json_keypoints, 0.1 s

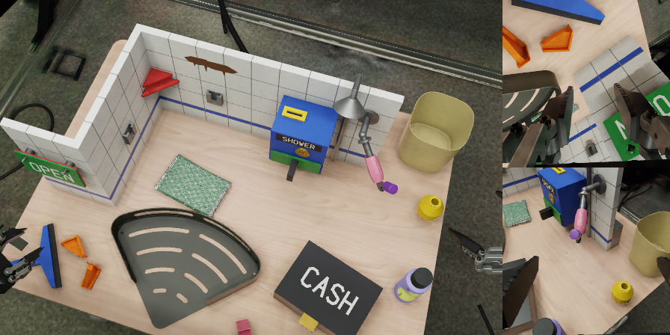R 454 -143 252, 50 71 -50, 82 -57 0, 100. L 219 513 142, 65 -1 -76, 41 85 34, 36. Camera 83 78 994, 41 14 -90, 32 -95 0
{"right": {"points": [394.5, -227.9, 311.5, 404.7, -108.2, 251.6, 503.6, -176.9, 252.1]}, "left": {"points": [140.4, 513.7, 232.4, 230.1, 536.3, 151.0, 207.4, 489.0, 132.0]}}

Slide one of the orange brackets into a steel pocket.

{"right": {"points": [394.4, -227.9, 311.4, 404.5, -108.2, 251.5, 503.4, -176.8, 252.0]}, "left": {"points": [107.9, 480.6, 183.9, 196.7, 506.2, 102.3, 185.1, 451.8, 92.3]}}
